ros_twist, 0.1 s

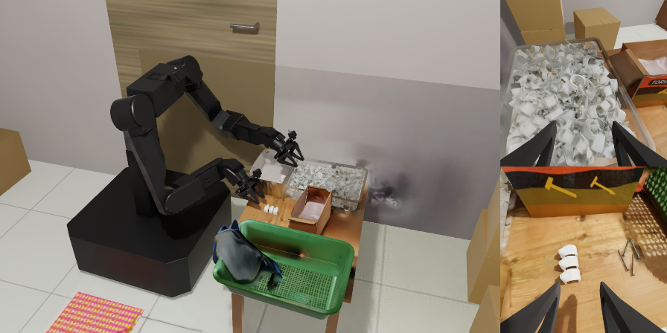R 435 -40 62, 76 -14 -63, -18 -98 0, 41. L 540 162 142, 86 -19 -47, -21 -98 0, 56. Camera 911 -1466 1249, -28 78 -56, 94 34 0

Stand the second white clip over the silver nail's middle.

right_twist: {linear: {x: -0.046, y: -0.091, z: 0.081}, angular: {x: 0.10, y: 0.00, z: 0.40}}
right_gripper: {position: 0.042}
left_twist: {linear: {x: 0.000, y: 0.000, z: 0.000}, angular: {x: 0.00, y: 0.00, z: 0.00}}
left_gripper: {position: 0.056}
